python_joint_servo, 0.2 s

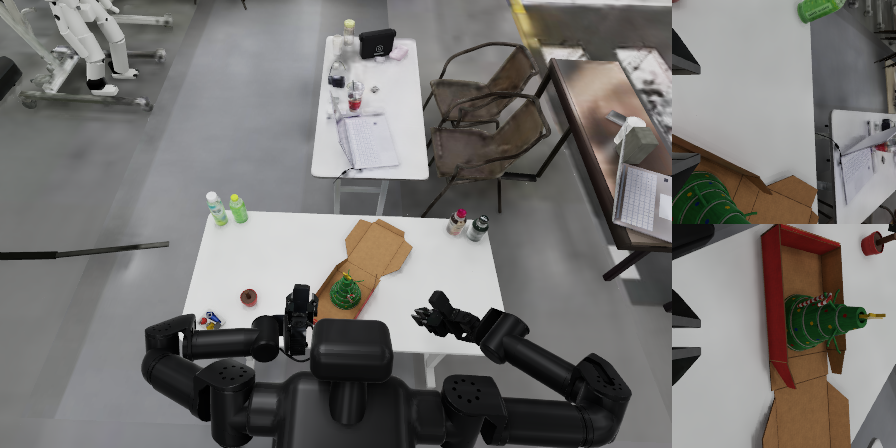R joints -63 -91 99 -128 -56 15 11, 343 -245 157, 41 58 -71, 82 -58 0, 15. L joints -43 58 -89 -136 79 1 82, 380 137 187, 82 4 -58, 1 -100 -6, 60. Camera -103 28 1376, 55 1 -84, 3 -100 1
right.servo_j([-1.096, -1.587, 1.723, -2.227, -0.982, 0.264, 0.196])
right.gripper.move(0.015)
left.servo_j([-0.754, 1.007, -1.547, -2.377, 1.372, 0.013, 1.424])
left.gripper.move(0.060)

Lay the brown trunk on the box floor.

right.gripper.move(0.016)
left.servo_j([-0.702, 1.069, -1.572, -2.398, 1.275, -0.053, 1.419])
left.gripper.move(0.055)
